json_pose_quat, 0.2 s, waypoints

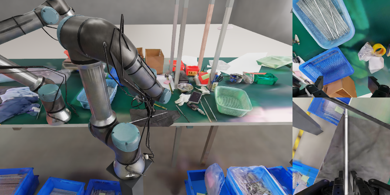R 347 -192 26, 0 0 -100, 53 85 0, 18. L 373 368 426, 49 0 -87, -2 100 -2, 87. Camera -325 -636 706, 68 48 -56, 57 -82 0
{"right": {"position": [0.347, -0.192, 0.026], "rotation": [0.001, 0.273, 0.962, -0.001], "gripper": 0.018}, "left": {"position": [0.373, 0.368, 0.426], "rotation": [0.252, -0.014, 0.968, -0.006], "gripper": 0.087}}

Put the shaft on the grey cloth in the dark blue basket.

{"right": {"position": [0.347, -0.192, 0.022], "rotation": [0.000, 0.273, 0.962, -0.001]}}
